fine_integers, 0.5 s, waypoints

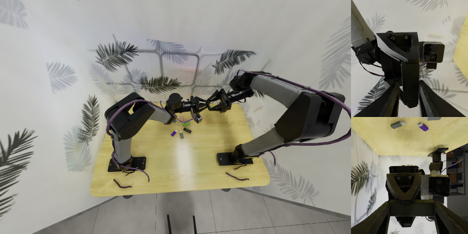R 256 -153 216, -12 90 -42, -99 -12 2, 53. L 262 -139 215, 3 -99 12, 0 -12 -99, 23. Camera -46 61 645, 48 -5 -88, -5 -100 3
25644,-15328,21639,-16195,14584,10608,5250,26228,-13917,21536,-375,20763,-23351,2297

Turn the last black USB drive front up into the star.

25631,-15438,21864,-16175,14643,10573,4609,26054,-13866,21864,-215,20660,-23452,1024
